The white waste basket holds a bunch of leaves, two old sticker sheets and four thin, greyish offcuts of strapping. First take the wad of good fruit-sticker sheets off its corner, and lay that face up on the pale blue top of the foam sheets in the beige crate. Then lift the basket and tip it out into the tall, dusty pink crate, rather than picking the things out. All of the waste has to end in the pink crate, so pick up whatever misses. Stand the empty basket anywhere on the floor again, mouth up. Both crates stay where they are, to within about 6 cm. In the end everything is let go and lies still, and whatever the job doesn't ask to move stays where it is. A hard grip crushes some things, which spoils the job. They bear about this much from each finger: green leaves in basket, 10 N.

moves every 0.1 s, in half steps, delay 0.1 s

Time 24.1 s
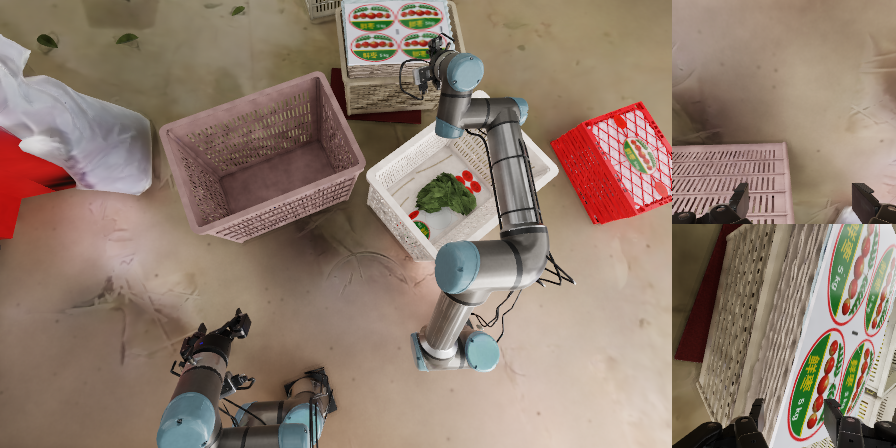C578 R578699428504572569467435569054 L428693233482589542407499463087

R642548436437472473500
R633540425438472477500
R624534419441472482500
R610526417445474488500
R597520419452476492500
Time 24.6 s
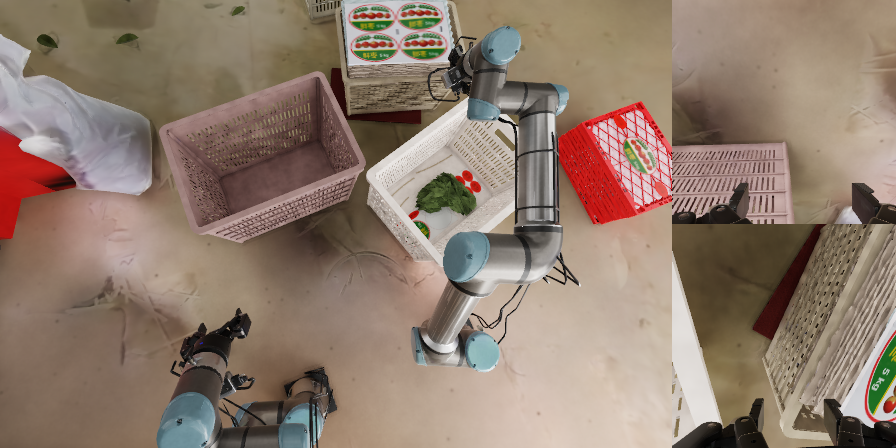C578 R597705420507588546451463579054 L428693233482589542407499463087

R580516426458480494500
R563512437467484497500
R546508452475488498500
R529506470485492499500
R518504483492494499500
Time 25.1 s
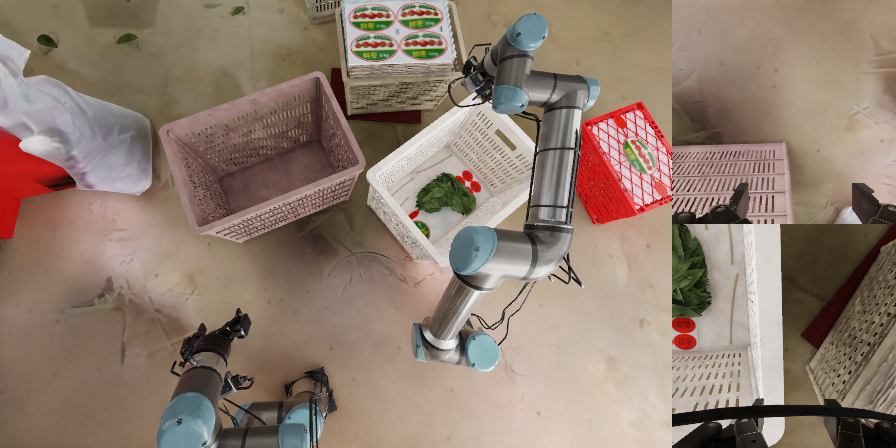C578 R610707408507597525441484579054 L428693233482589542407499463087

R511504493
R505502497
hold
hold
hold
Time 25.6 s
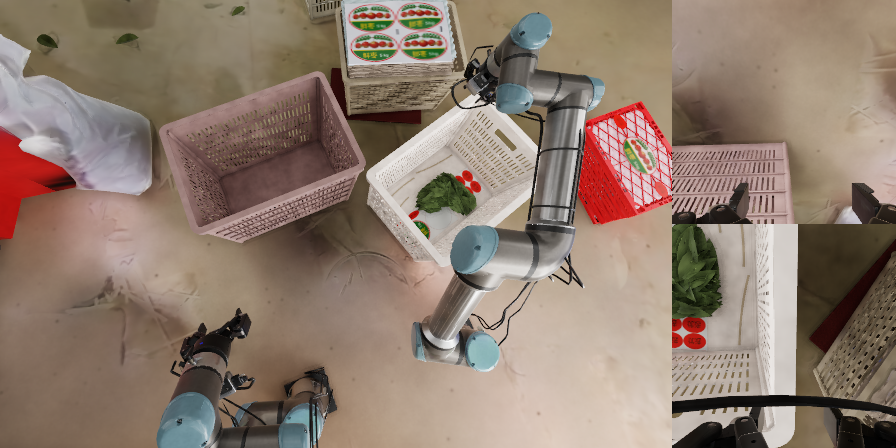C578 R612707406507597523439486578054 L428693233482589542407499463087

L504498506
L518492521497500495500
L541482548494502487500
L569470578488502479500
L603462608482502471500
L636456636476502465500
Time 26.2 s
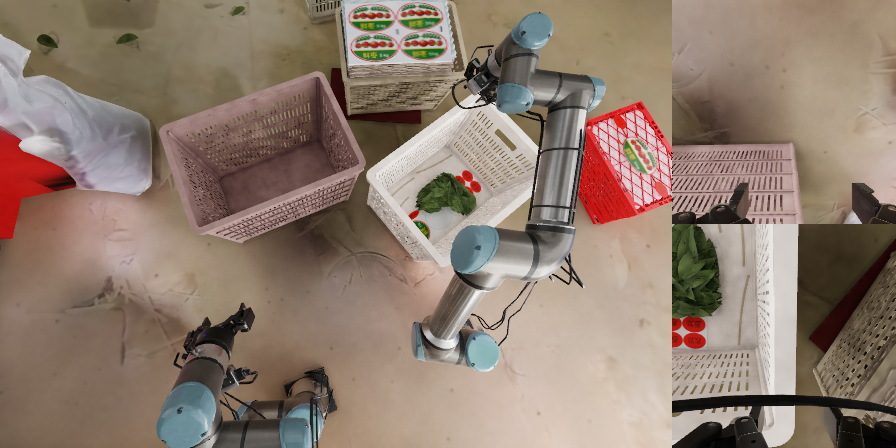C578 R612707406507597523439486578054 L432691238486590540407502463087

L670456661469500460500
L704460677462500457500
L667470638469500466500
L690478644463498466500
L717488645457496464500
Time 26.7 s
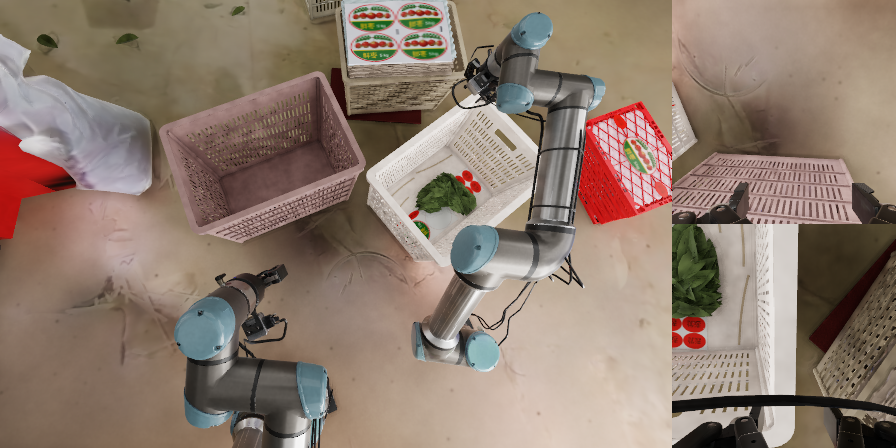C578 R612707406507597523439486578054 L456685261505596526409515462087

L677494614465496473500
L710502622457494471500
L740516621452492473500
L696516594460492480500
L728528594454490480500
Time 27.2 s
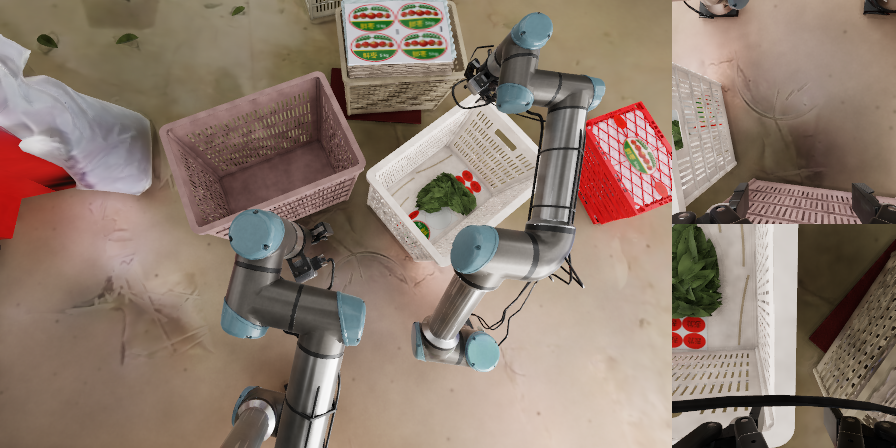C578 R612707406507597523439486578054 L486684280520598506412520456087

L748540586449490483500
L700534565458492486500
L721546558453490488500
L727556547452490492500
L741566537449488494500
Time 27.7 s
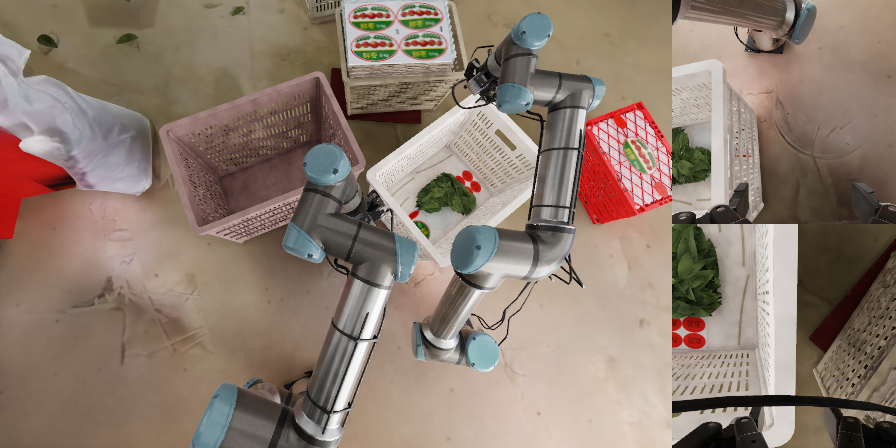C578 R612707406507597523439486578054 L519689292529594484416516448087

L738572525448488497500
L717570514452488499500
L680562506460490501500
L633548500470494501500
L585532499480496502500
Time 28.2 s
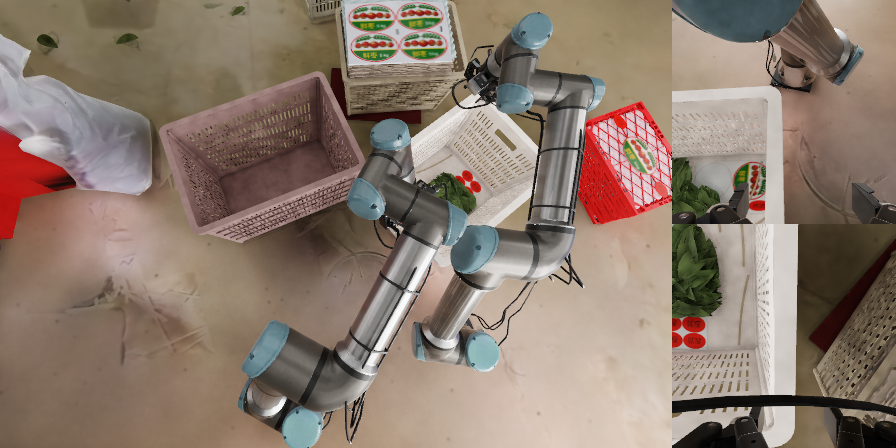C578 R612707406507597523439486578054 L552699296532587463420504440087

L549520498489498501500
L526510498
L513506500
L506504500
L504502501
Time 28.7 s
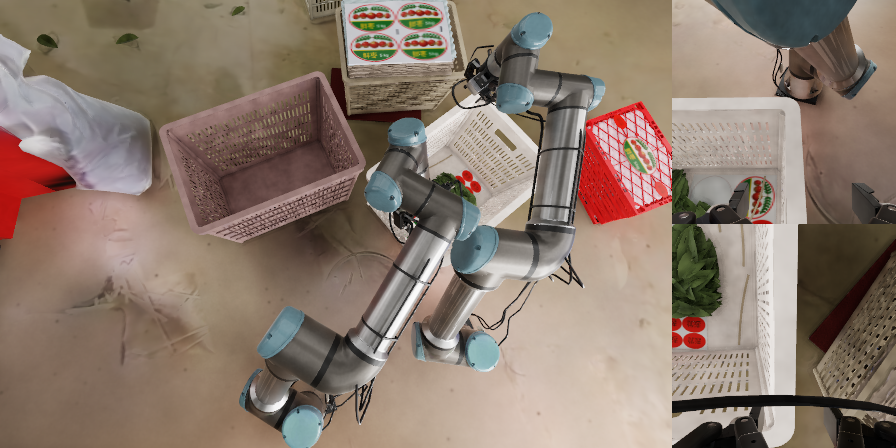C578 R612707406507597523439486578054 L560702296532585458421500439087

hold
hold
hold
hold
hold
R504512501496502499500 L498512499498500499467
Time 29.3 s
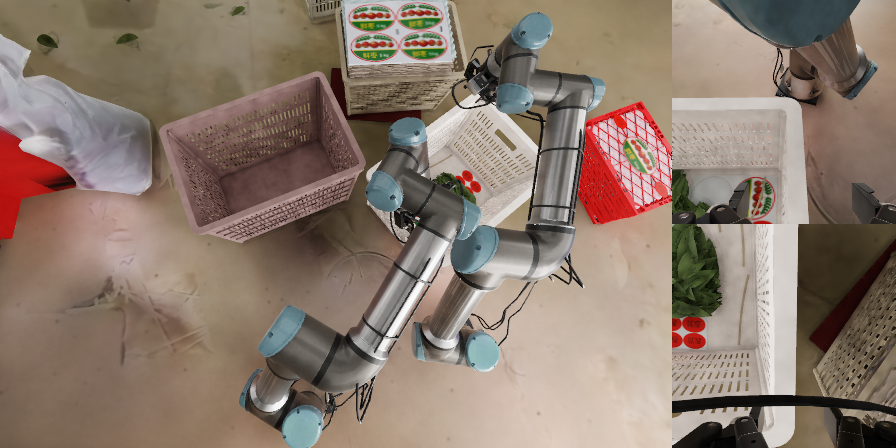C578 R612707406507597523439486578054 L561702296532585458421500439087

R505522504493502496500 L498524499497500497467
R509534505490502492500 L498536499493500496467
R511540506488500492500 L498542499494500494490
R511542506486500491500 L498544499492500493474
R511544506487500489500 L498544499492500493489
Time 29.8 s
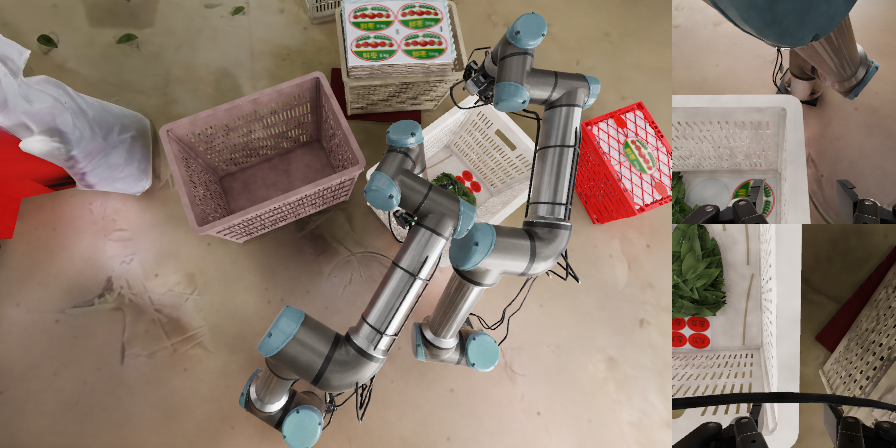C578 R613711407509598519439490579054 L561706296533583456421499439060

R511544506487500489500 L498546499492500493500
R510544508487500489500 L498544499492500493500
R507544504490500492500 L498546499492500493500
R505544504493500496500 L497548501492500493500
R503546503 L497550501492500493500
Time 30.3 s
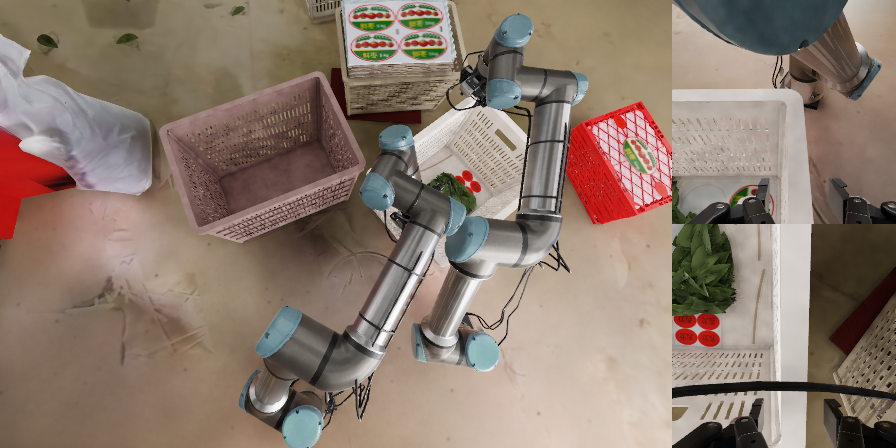C578 R614717408514598513439499579054 L561712296536580452421500439055

R502546501 L497550501492500493500
R500550500 L499552502492500493500
R500548500 L499552502492500493500
R500544500 L499552502492500493500
R500540500 L498550499492500493500
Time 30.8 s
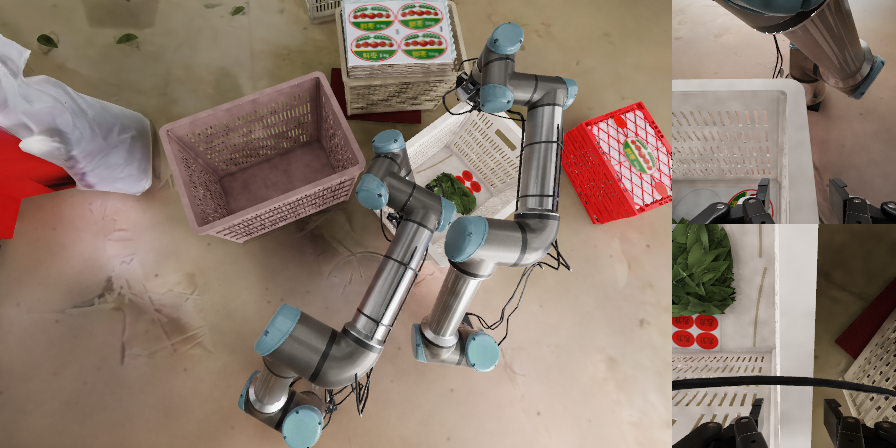C578 R614725408515598511439500579054 L561720296539576449421500439055

R500528500500502500460 L498538499493500496460
R500518500502502501460 L498526499495500496460
R500508500502502501460 L497514501496500499460
L497508501
R500498500500500500460 L497504501500500500460
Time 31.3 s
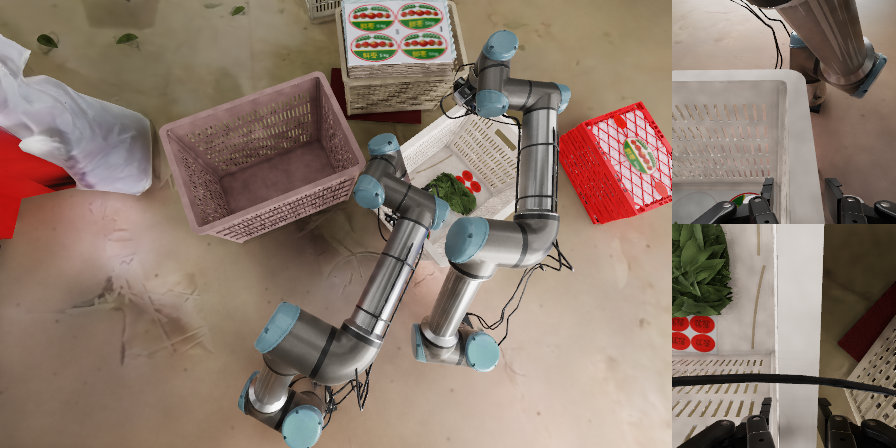C578 R614729408515598511439500579034 L561725296541574446420500439040

R500496500500500500473 L497502501500500500468
R500496500500500500473 L497498501500500500474
R500496500500500500473 L497500501500500500474
L497500501500500500474
hold
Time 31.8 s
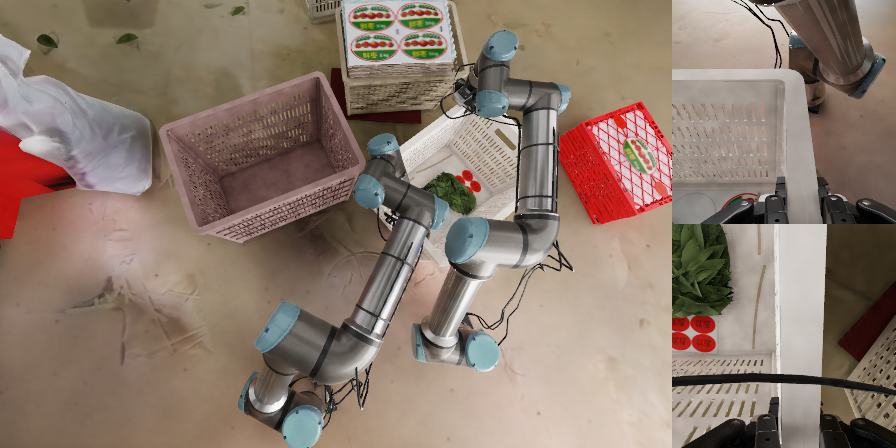C578 R614729408515598511439500579028 L561725296541573446420499439027

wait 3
R497492491 L494492492
R494484481 L491486482
R490478473 L490478473
R488470466 L488472466
R487468464 L487466464
R487466462 L487464462
R488466460 L488464460
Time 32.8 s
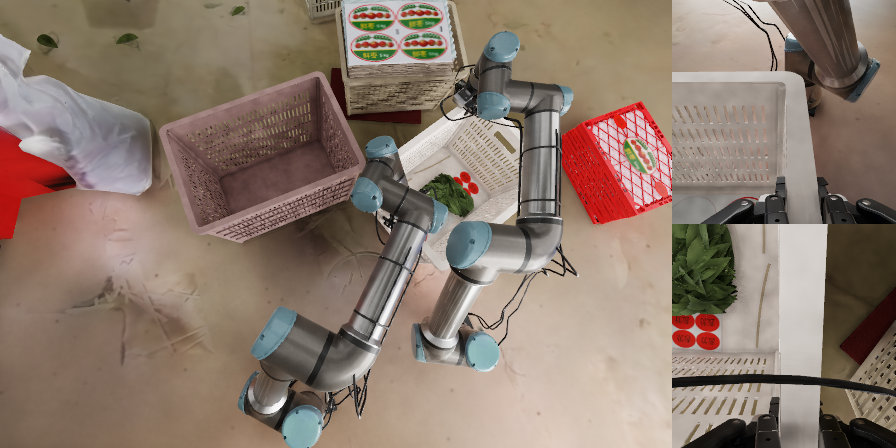C578 R613726404515598511439500579027 L559723293541573445420499439027

R491470465 L491468465
R491470465 L491470465503502499490
R493470466504502501490 L488472466
R491468463 L488472466504502501490
R491466463 L486472466506502502490
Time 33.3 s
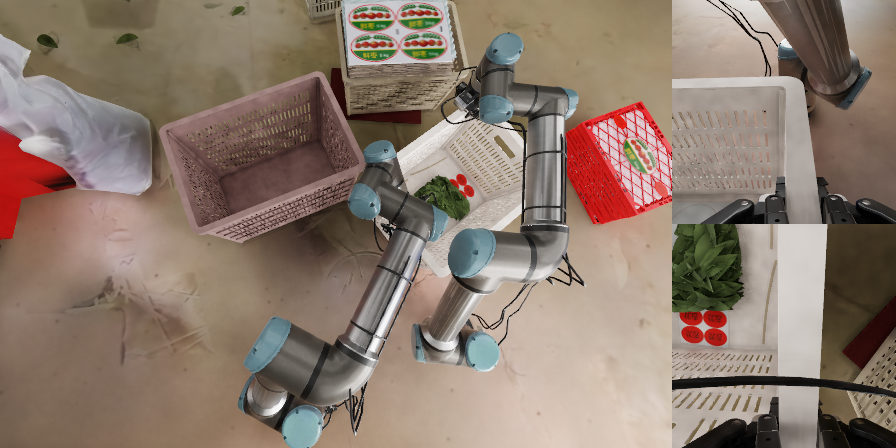C578 R612722399515598511439500579026 L557719288540574446420499440027

R491466463505502504490 L487472464506502502490
R492464461505502504490 L487472464506502502490
R492464461505502504490 L487472464506502502490
R492464461505504504490 L487472464506504502490
R495472471 L490478473
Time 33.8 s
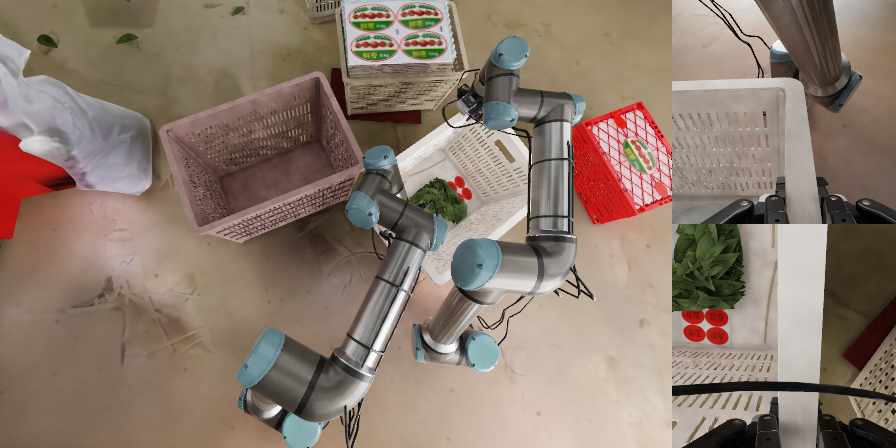C578 R610718393513598513440498580026 L554715283539575447420499440027

R495472471 L488478473
R495472471504502501490 L489480471506502502490
R494470466505502504490 L487478468506502502490
R493468464505502504490 L486478466505502504490
R494466462507502504490 L486478466505502504490
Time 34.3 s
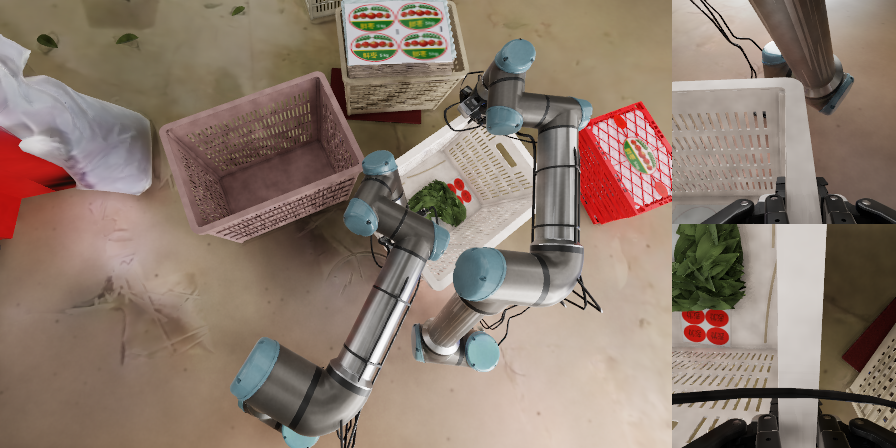C578 R609714389512598515441495581026 L552712278537577448419499441027

R494466462507504504490 L486478466507502504490
R494466460507504504490 L486478466507502504490
R494464460507504504490 L486478466507502504490
R496472469506502502490 L490482473506502502490
R496474469506502502490 L490484473506502502490
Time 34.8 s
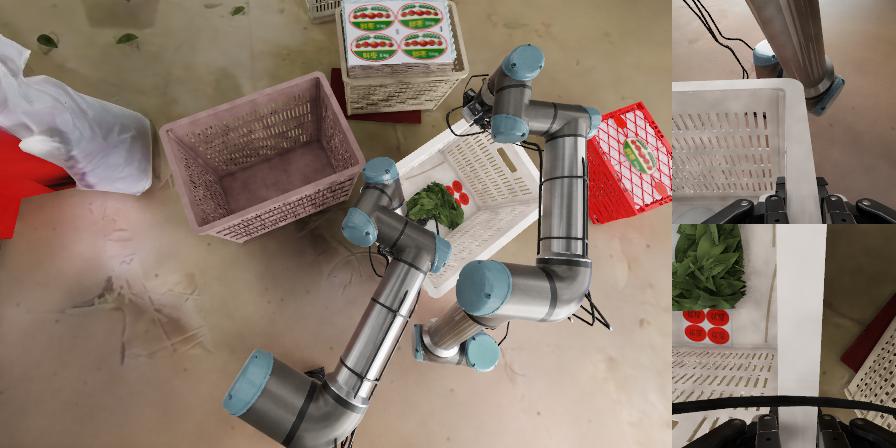C578 R608709383510598517442492581026 L550710274535579450418499442027

R494474468505502504490 L489484471506502502490
R493472466505502504490 L487484468506502502490
R493470464507502504490 L488482466508502503490
R492468461507502504490 L487482464508502503490
R493468459507502504490 L487482464507502504490
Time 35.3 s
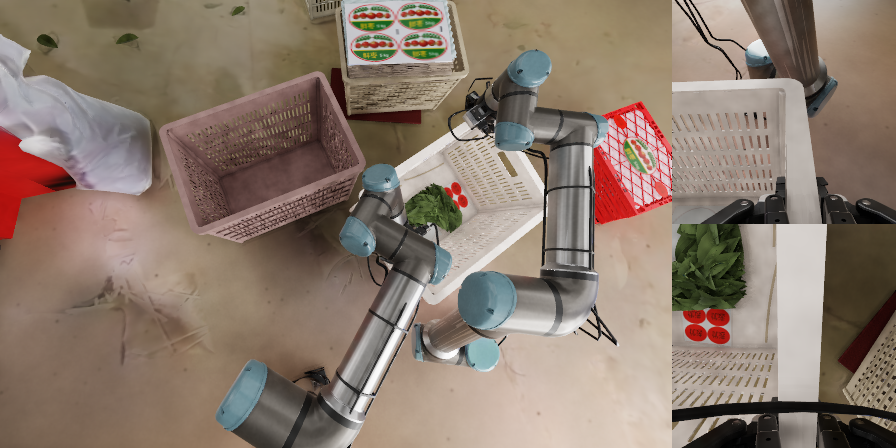C578 R607705378509598520443489581026 L548708269533581451418499443027

R493468459507502504490 L487482464507502504490
R492468461507502504490 L487482464507502504490
R494476468505502504490 L491486472506502502490
R494476473505502504490 L490486473506502502490
R496476475505502504490 L491486476506502502490
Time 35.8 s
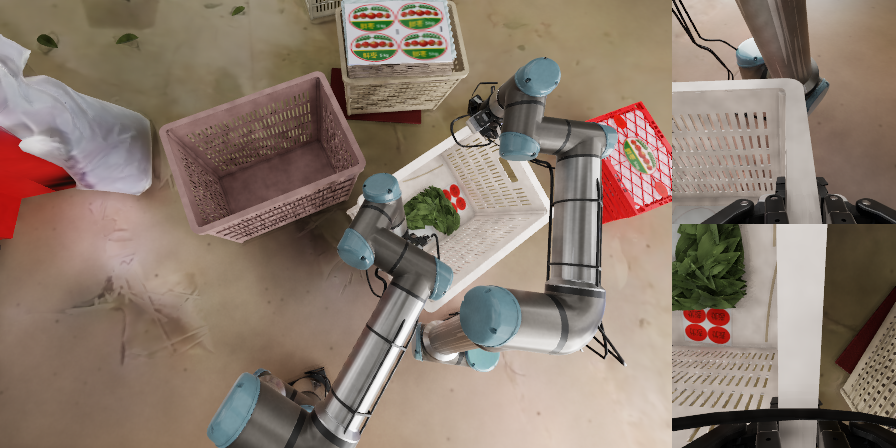C578 R606701373507597523444485581026 L546706264530583454417499444027

R496474475505502504490 L491486478506502502490
R495474477505502504490 L490486480506502502490
R495476477505502504490 L492486480506502502490
R496478480506502502490 L491486482
R496478482506502502490 L493488483506502502490
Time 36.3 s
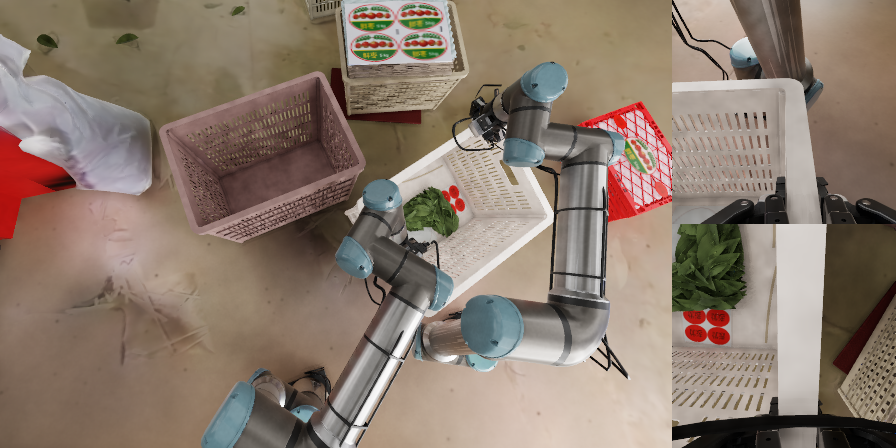C578 R606698369506597525445482582026 L544704262529585455417499445027

R497480484 L494488485
R497482484 L494488485
R496484486503500503490 L496490486504500501490
R498486489 L496490488
R498486489503500503490 L498492489
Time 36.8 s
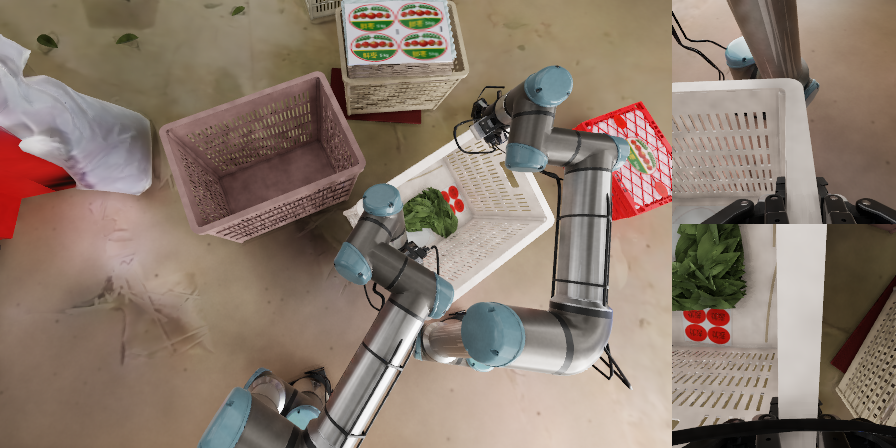C578 R605696367505596527445480581026 L543703260528586457416499445027

R499488489 L497492491504500501490
R499488489 L497492491
R499490491 L496492492
R499490491504502501490 L498492493
R500490494 L498494493
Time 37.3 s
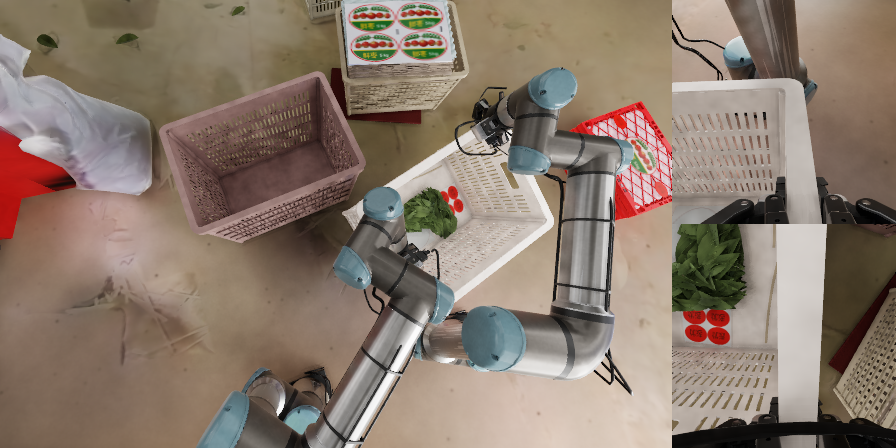C578 R605694365504596528446479581026 L543702258527586458417499445027

R500492494 L498494493
R498492493 L498494493502502501490
R498492493 L498494493
R498492493 L498494493
R498490493 L498494493
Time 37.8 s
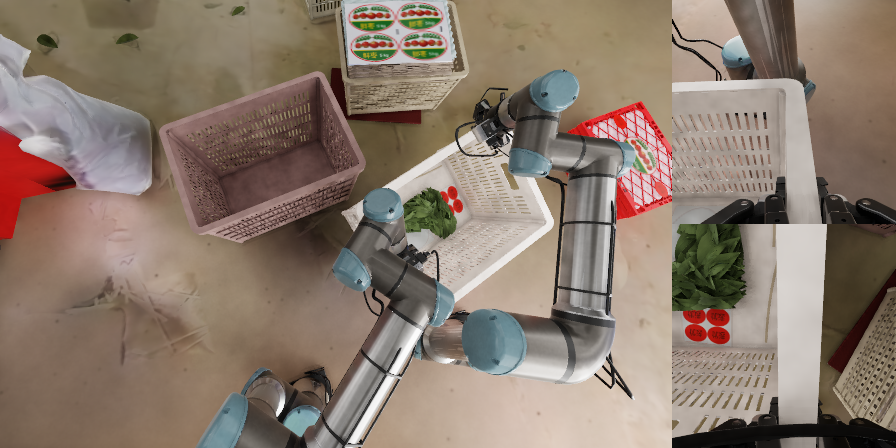C578 R605693365504596529446478581026 L542702258527587458416499445027

R498490493 L498494493502500501490
R498492493502500501490 L499494491
R498492493 L499494491
R497492495 L500494494
R499494496 L499496496
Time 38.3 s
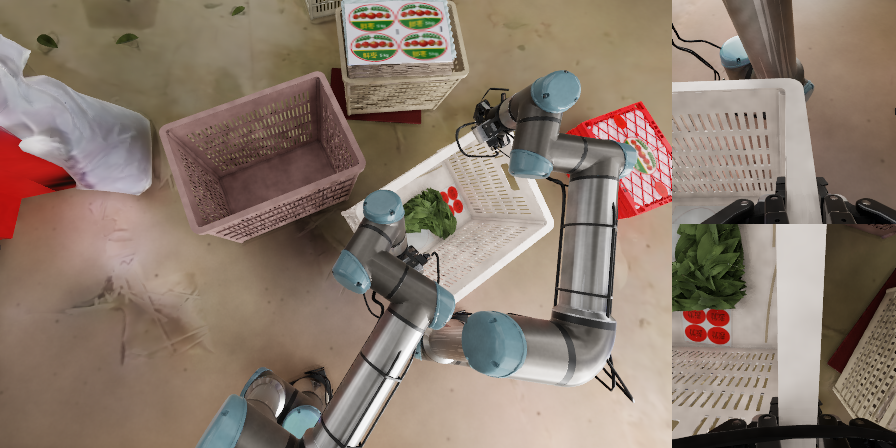C578 R604692364504596529446478581026 L542701257526587459416499445027

R501494498 L501496496
R501496498 L501496498
L501496498
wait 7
R498492493501502503490 L496496494502502501490
R494482485503502503490 L491490490504502501490
R492474478505502504490 L484484484505502504490
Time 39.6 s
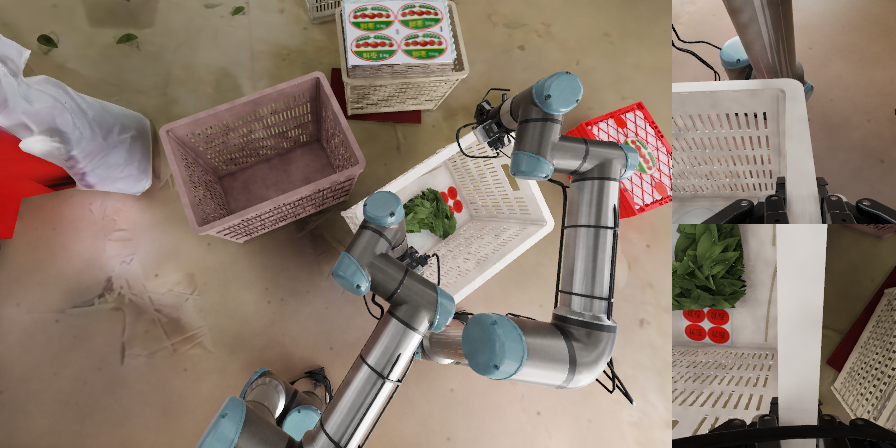C578 R604691363503595530446477581026 L542700256526587459416500445027

R492466474505502504490 L481480481505504504490
R491464472505502504490 L480476478505504504490
R491462472505502504490 L480476478505502504490
R491462470505504504490 L478476478507502504490
R491462470505504504490 L478476478507502504490
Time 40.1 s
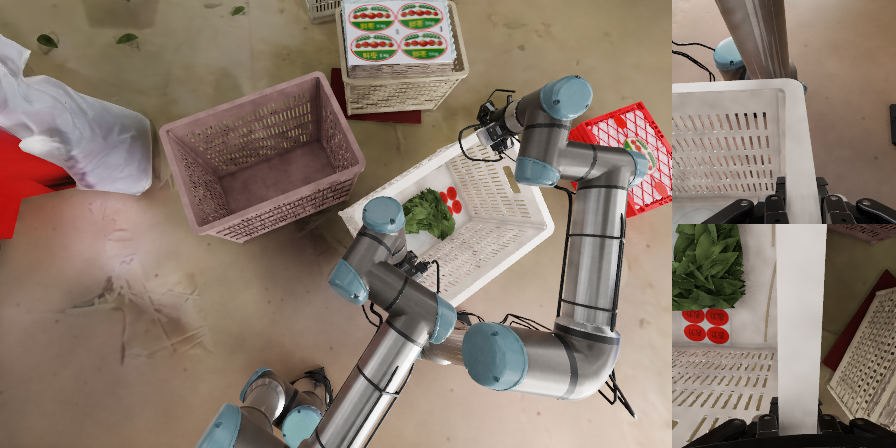C578 R603687360502595532448474581026 L539698254525589461416500446027

R493472477 L482482483505502504490
R493470477 L480480483
R491470476503502503490 L480476485503502503490
R492466474504504501490 L478474484
R490462473 L474470483503504503490
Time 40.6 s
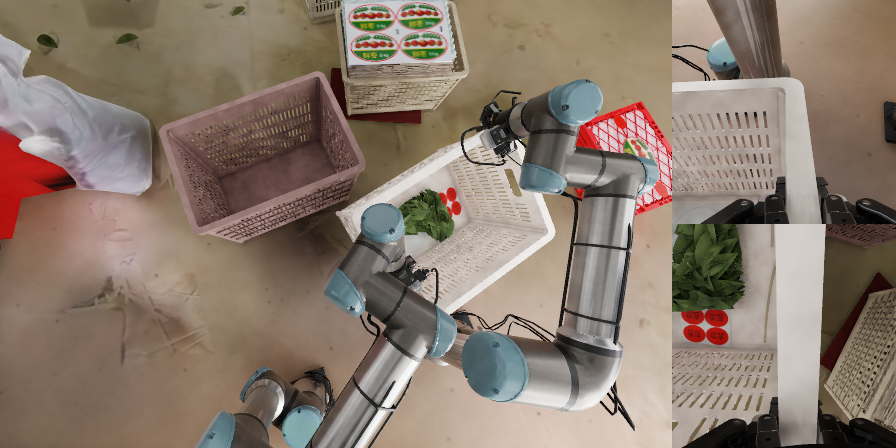C578 R602682356501594534449471581026 L536694251523590463415500447027

R490460473504504501490 L474468483
R488458473 L474466483503504503490
R488456473504504501490 L474466483
R488456473 L472466482503504503490
R491466478 L479474487
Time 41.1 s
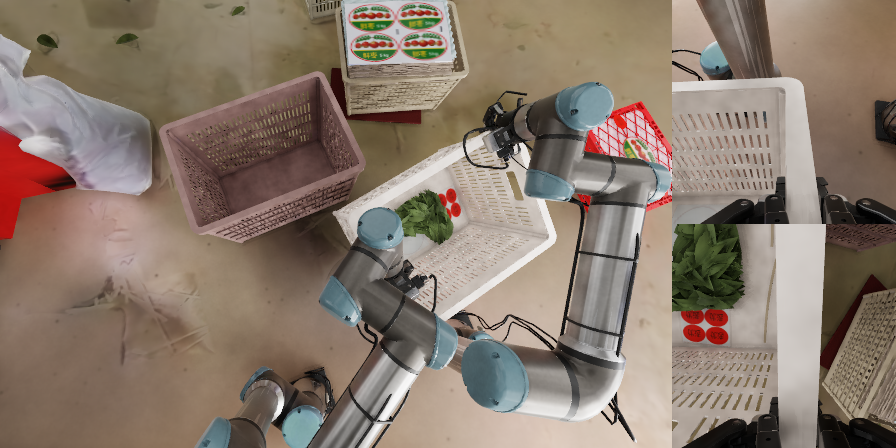C578 R600676352501593536451469582026 L533689248521591464414500449027

R491466478502504501490 L477472488
R491466478 L477470488502504501490
R489464477 L472468489
R487460475502504501490 L470464488500504500490
R487458475 L471462486
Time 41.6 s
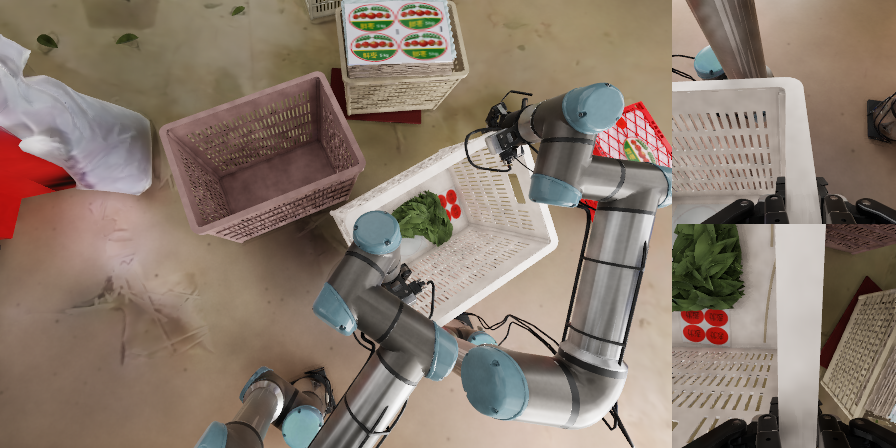C578 R599671348501593537453468582026 L530685246520592465413500451027

R487458475502504501490 L469462485499504502490
R487458475 L469460485
R487458475502504501490 L469462485501504503490
R486458474 L468462487
R485458476500504500490 L468462487502504501490
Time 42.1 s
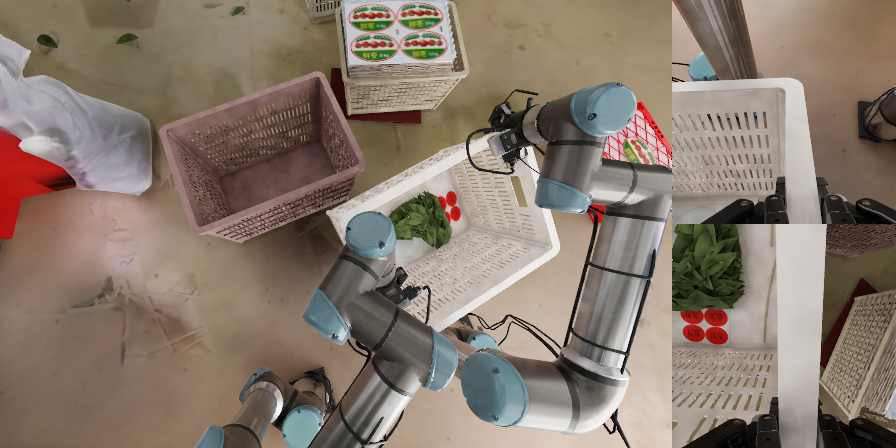C578 R597665345501593537454467583026 L526679244519592465412500452027

R485458476 L468460487
R485458476500504500490 L468460487500504500490
R484458478 L468460489
R484458478500506500490 L468460489500504500490
R484456478 L468460489
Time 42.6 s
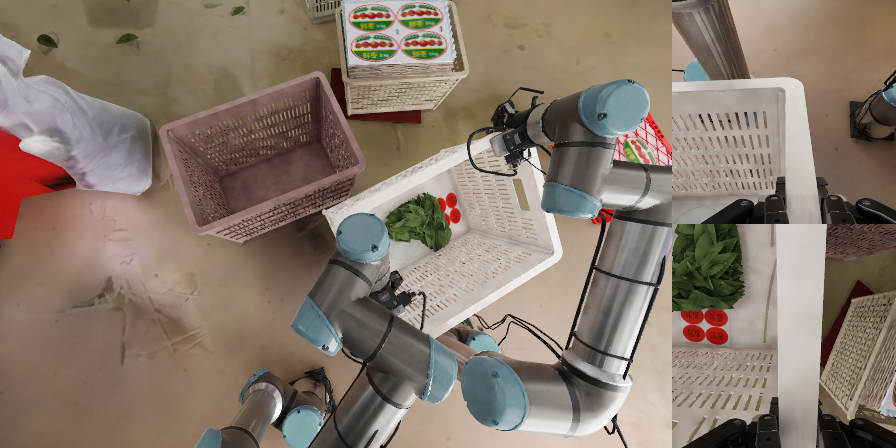C578 R595660341502593537456467584026 L522674242518592465411500454027

R484456478 L470462490499504502490
R489468484 L477472492
R488468485502504501490 L475472494499504502490
R486468485 L474472495
R484464486 L470470494501504503490
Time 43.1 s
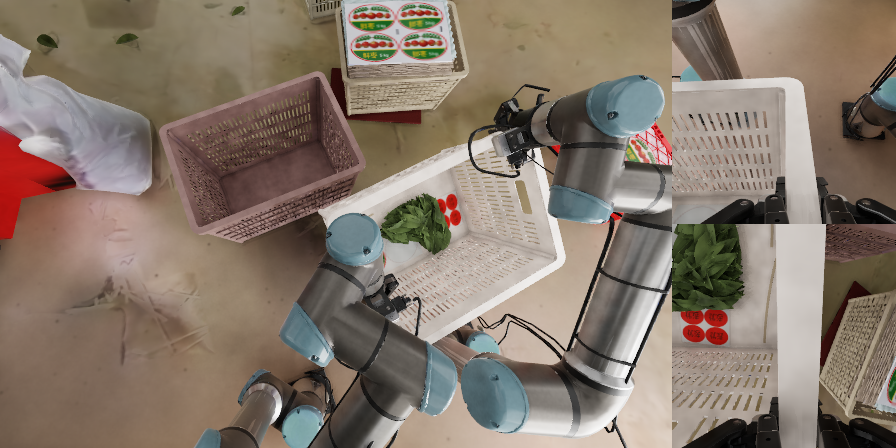C578 R593654338502593538458467584026 L517668241517592465410500456027

R482460483502504501490 L468466494
R482458483 L468466495502504501490
R480460483502504501490 L466464495
R480460483 L466464495502504501490
R482460485502504501490 L466464495
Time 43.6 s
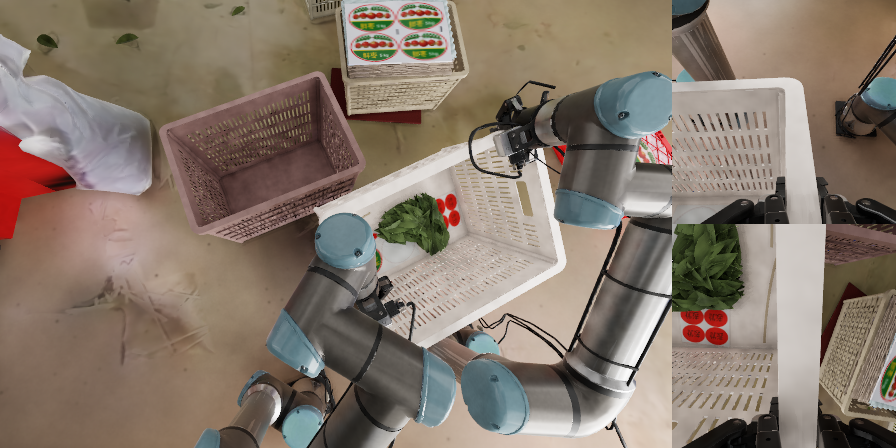C578 R590648336503592539460466585026 L513663240516592465409500458027

R481458487504504501490 L466466499503504503490
R480458489504504501490 L466468501505504504490
R480458491506504502490 L465470505507504504490
R478458490508504503490 L465472505507504504490
R478456490508504503490 L464474507507504504490
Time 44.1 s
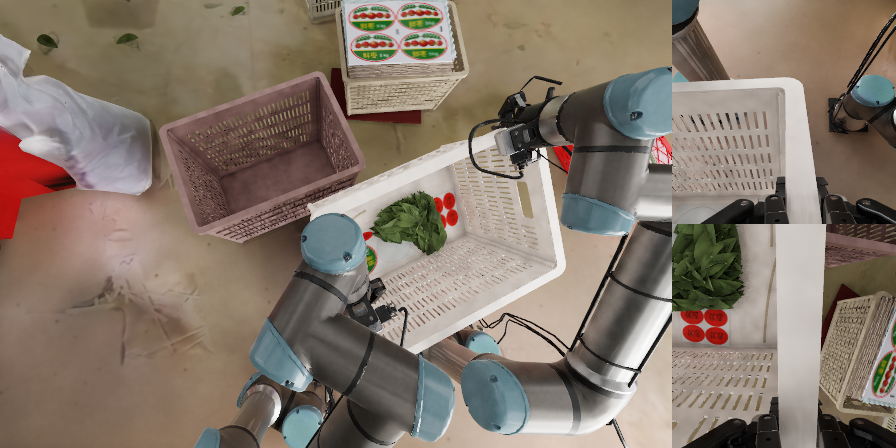C578 R587641334503591540462464585026 L508658239515593467409500459027

R478456490508504503490 L464474507507504504490
R478456490508504503490 L464474507507504504490
R477456492507504504490 L464474507507502504490
R483466494505502504490 L471480505505502504490
R483466494507502504490 L470482507507502504490
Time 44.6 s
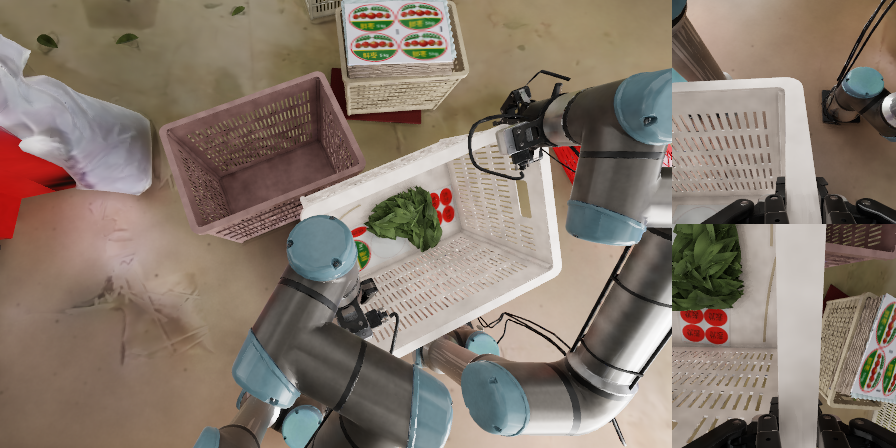C578 R584635332502590544464460584026 L503654240512595470408500461027

R480466496508502503490 L470484509507502504490
R479464495509502503490 L466482512509502505490
R478460497511502504490 L464482513509502505490
R476456496511502504490 L463480515511502506490
R476456496511502504490 L461480514511502504490
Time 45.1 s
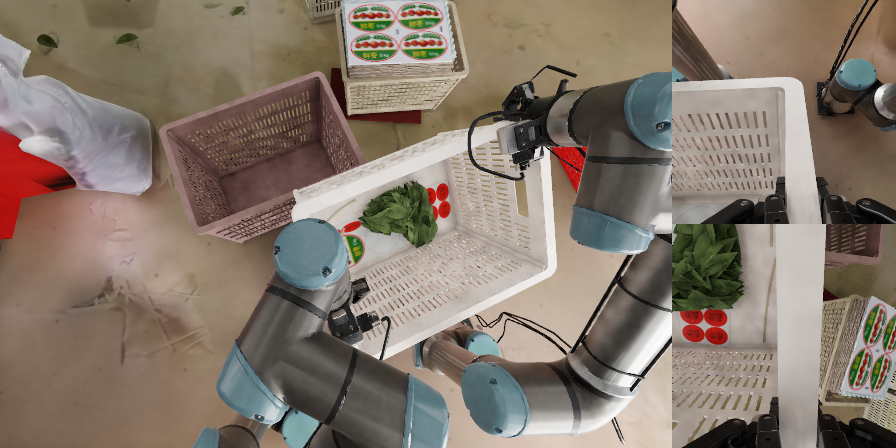C578 R581630331501588548466456583026 L498651241510596474407500462027

R477454494511504504490 L461480514511502504490
R476454496511504504490 L461480514511502506490
R480466497509502503490 L471484511509502505490
R480466497509502503490 L470484513509502505490
R479464499511502504490 L470486515509502505490
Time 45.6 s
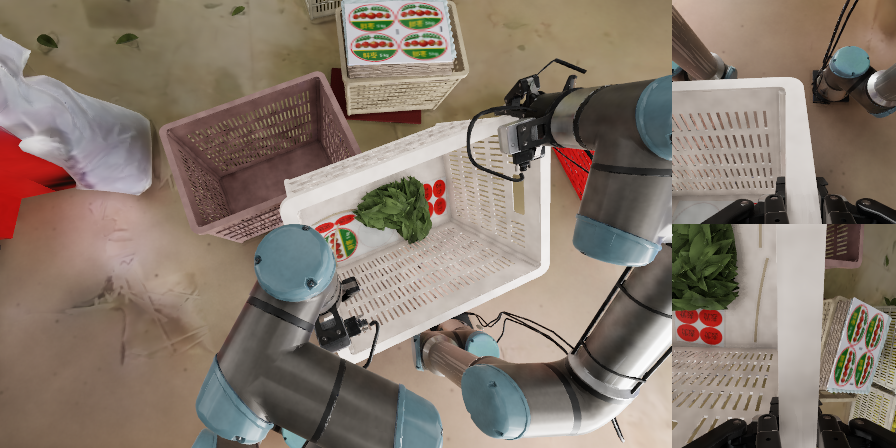C578 R578624331500585552468451581026 L493648243508598480407500463027

R477462499513502504490 L467486516511502506490
R475458498513502504490 L465486518513502504490
R475456498515502505490 L462484519513502504490
R474454495515502505490 L462484519515502505490
R474452495515502507490 L460482518515502505490
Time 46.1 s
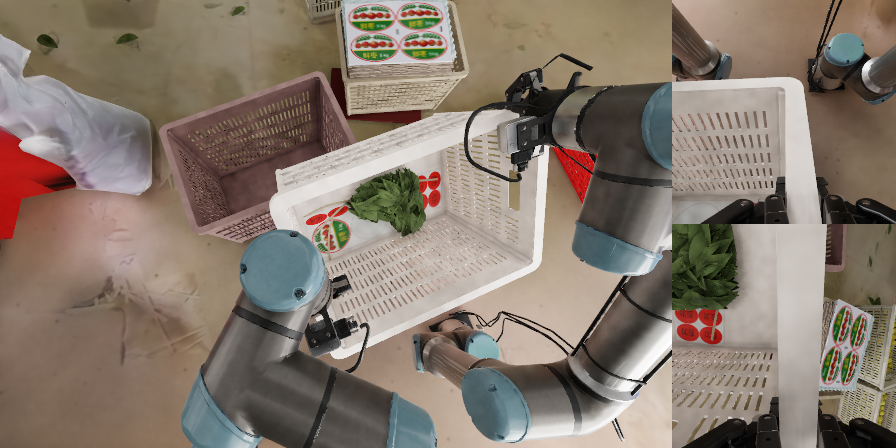C578 R575618330499582558470445578026 L488645245505599486406500465027

R474452495515502507490 L462482519515502507490
R480462497511502504490 L470486515511502506490
R478464497513500504490 L470486515511502506490
R477464499513500504490 L469488517513500504490
R475462498515500505490 L466486518515500505490
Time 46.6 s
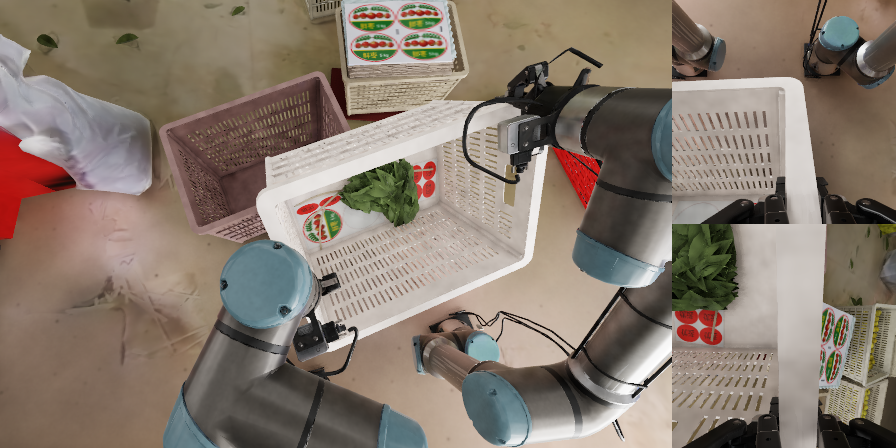C578 R571612330497578563473439574026 L483643248502600492406500466027

R473458497515500505490 L463486521515500505490
R471458499517500506490 L461486523517500506490
R471458499517500506490 L461486523516500508490
R469456498517500506490 L461486523516500508490
R473460497515500505490 L463488521515500507490
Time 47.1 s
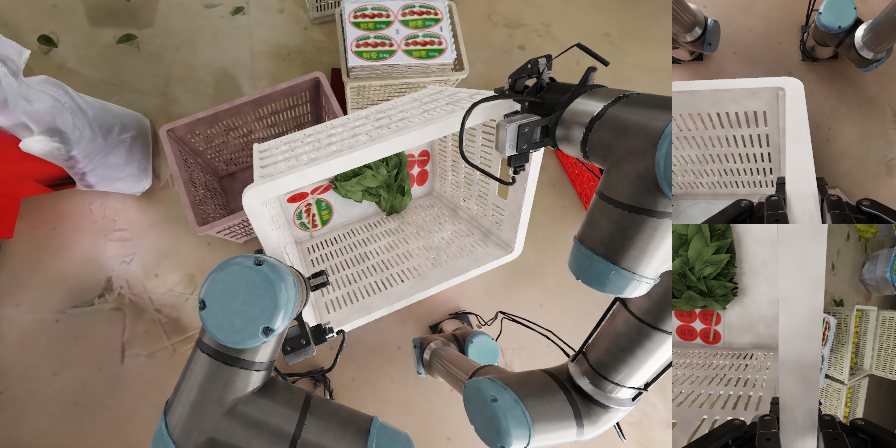C578 R567606330495572569474432569026 L478641251500600501406500466027

R471460499517500506490 L463488521515500507490
R471460499517500506490 L463488523517500506490
R469458498519500506490 L460488525517500506490
R468460500519500506490 L459490526519500506490
R466460499518500508490 L459488526519500506490
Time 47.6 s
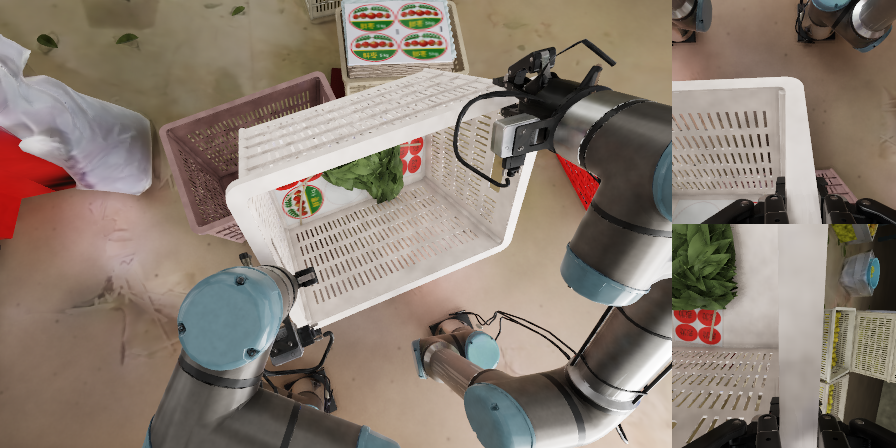C578 R563600330493566575477426563026 L473639254497600509406500466027

R466460499518500508490 L459488526518498508490
R471462499518498508490 L463490523516498508490
R468464500519498506490 L462492525518498508490
R468466500519498506490 L461492527518498508490
R466466501519498506490 L459494528518498508490
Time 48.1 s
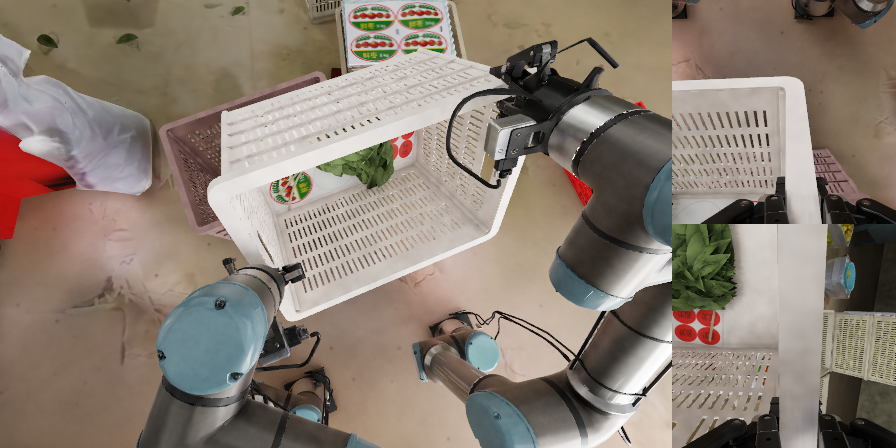C578 R559596330491559580479420556026 L468637257493598517406500465027

R464466501521498507490 L458494530520498509490
R463466502521498507490 L456494530521498507490
R463466502520498509490 L456492530521498507490
R468472500516498508490 L465494524517498506490
R468476502515498507490 L465496524515498505490
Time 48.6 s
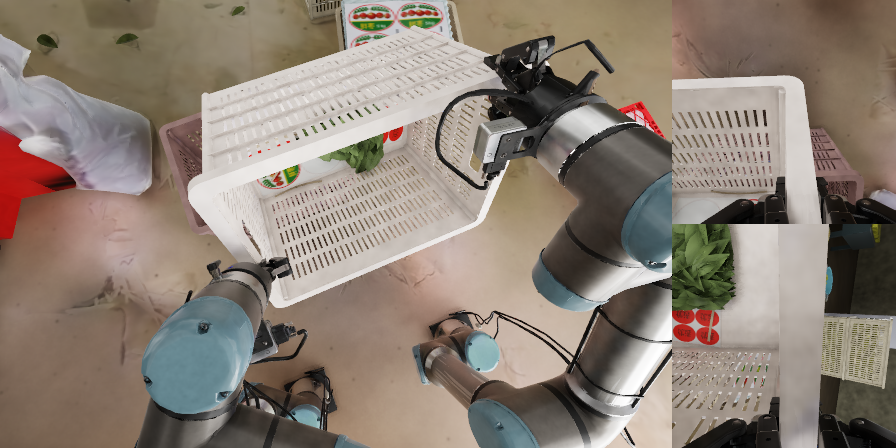C578 R554591331488550586482414547027 L462636261489596527406500465027

R467480504513498504490 L463498523513498506490
R465482505513498504490 L459498526513498506490
R461484508513498504490 L457500528513498506490
R461486510513498504490 L457500528513498506490
R458486511513498506490 L455500527513498506490
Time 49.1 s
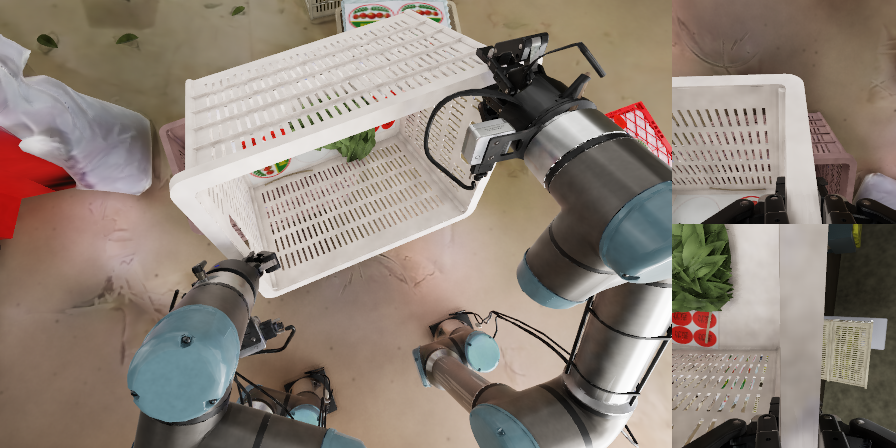C578 R549587331486542590484410540027 L456636265486593535407500464027

R458486511513498506490 L455500527513498504490
R458486511513496506490 L455500527513498504490
R458490511511498504490 L455500527511498504490
R459494514511498504490 L455502527509498505490
R459496514509498503490 L455504527509498505490
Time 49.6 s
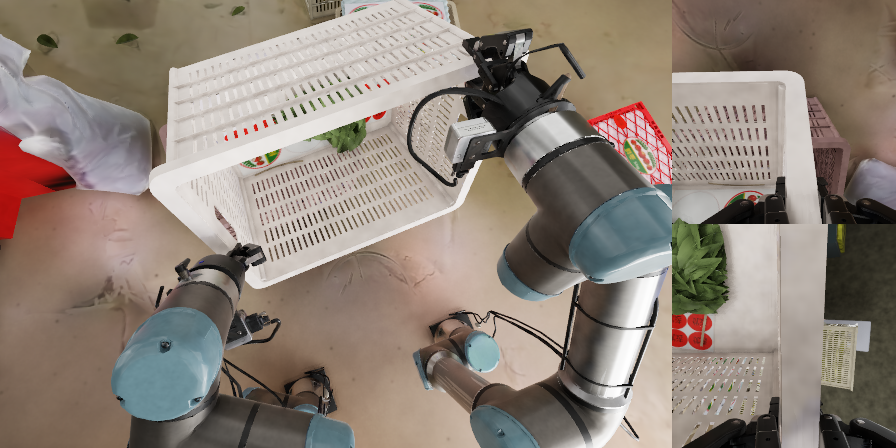C578 R543585333484536592486407534027 L449635269484590541407500463027

R459498516509498503490 L455504527507498504490
R459500516508498503490 L455506527507498504490
R456500517508498503490 L455506527508498503490
R456500517508498503490 L455506527508498503490
R456500517508498503490 L455506527508498503490
